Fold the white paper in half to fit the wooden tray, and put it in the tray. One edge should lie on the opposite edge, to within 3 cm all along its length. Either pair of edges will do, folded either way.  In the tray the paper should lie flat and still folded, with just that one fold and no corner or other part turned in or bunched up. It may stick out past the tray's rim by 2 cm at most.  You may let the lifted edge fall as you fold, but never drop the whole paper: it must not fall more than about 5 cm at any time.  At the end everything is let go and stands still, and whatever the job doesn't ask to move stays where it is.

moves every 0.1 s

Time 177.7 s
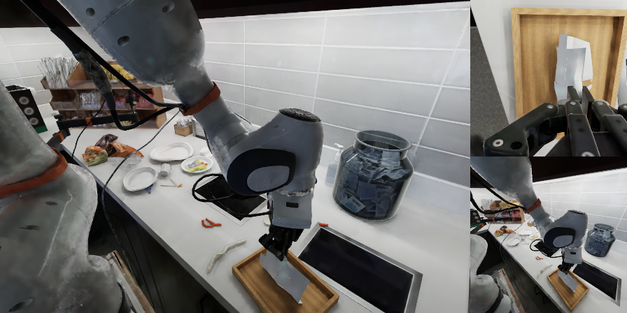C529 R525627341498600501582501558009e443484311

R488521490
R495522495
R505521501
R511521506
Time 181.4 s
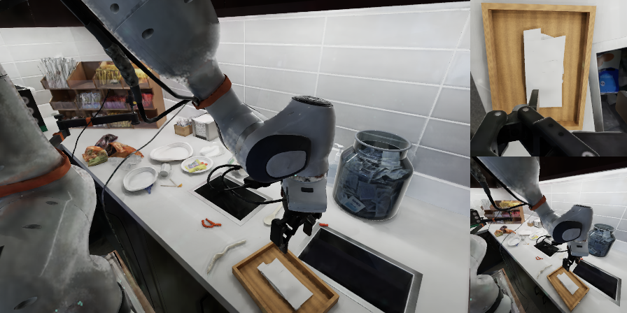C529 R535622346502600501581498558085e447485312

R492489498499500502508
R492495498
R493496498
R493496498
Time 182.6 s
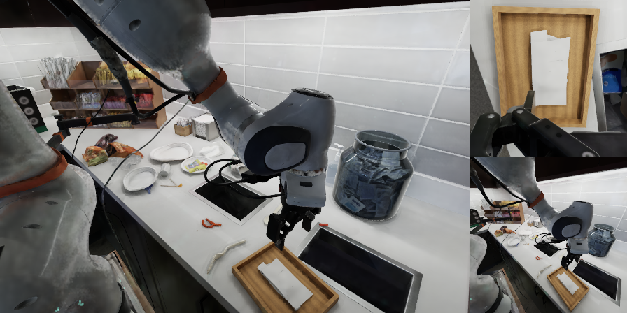C529 R533619346500600500581500558088e444484311

hold
hold
hold
hold
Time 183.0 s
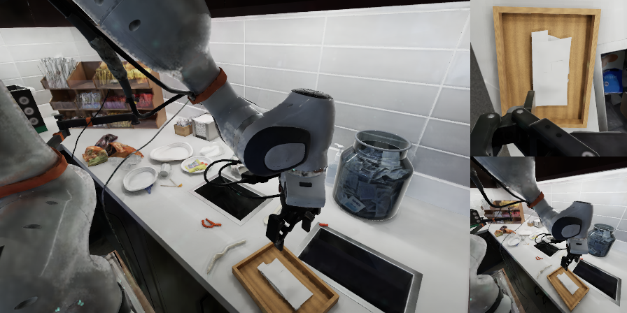C529 R533619345499600500581500558088e444484311

hold
hold
hold
hold
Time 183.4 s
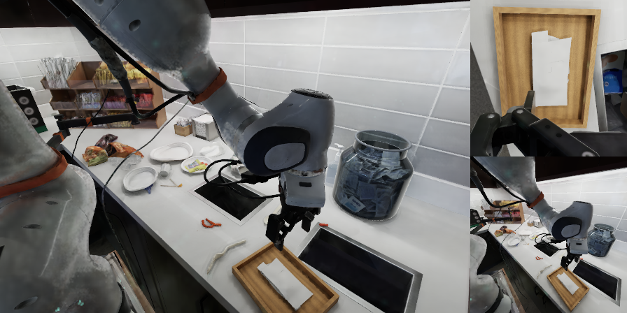C529 R533619346499600500581501558088e444484311

hold
hold
hold
hold
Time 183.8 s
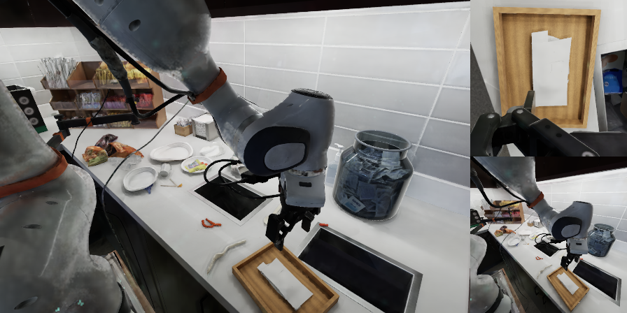C529 R533619346499600500581501558088e444484311

done
